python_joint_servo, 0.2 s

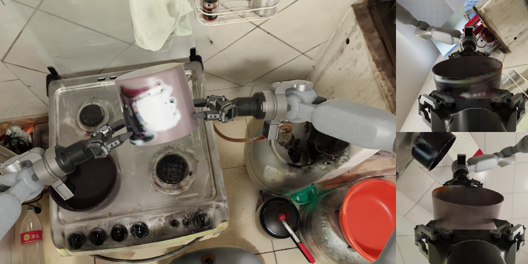R joints -154 -46 87 89 -51 4 61, 482 21 272, 2 99 17, -65 -11 75, 102. L joints 150 14 -79 -97 57 -5 -63, 464 150 271, 27 -95 16, 66 6 -75, 102. Camera 153 46 1030, 33 -5 -94, -16 -99 0
right.servo_j([-2.696, -0.797, 1.520, 1.545, -0.887, 0.067, 1.059])
right.gripper.move(0.102)
left.servo_j([2.620, 0.249, -1.381, -1.688, 0.999, -0.084, -1.103])
left.gripper.move(0.102)

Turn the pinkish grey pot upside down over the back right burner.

right.servo_j([-2.681, -0.856, 1.499, 1.450, -0.985, 0.000, 1.148])
left.servo_j([2.633, 0.333, -1.398, -1.593, 1.085, 0.000, -1.182])
